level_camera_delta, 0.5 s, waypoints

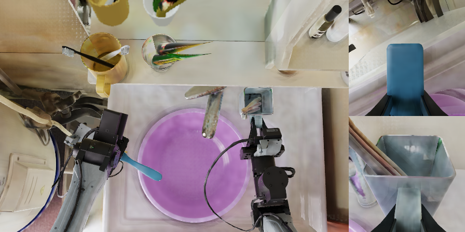R 204 1019 158, -7 20 98, 100 0 7, 18. L -176 1062 91, -8 99 14, 47 -8 88, 25. Camera 1139, -1 99 17, 100 1 0

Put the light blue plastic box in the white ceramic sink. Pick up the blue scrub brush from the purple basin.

R498536513500499499482 L496496487496469488475
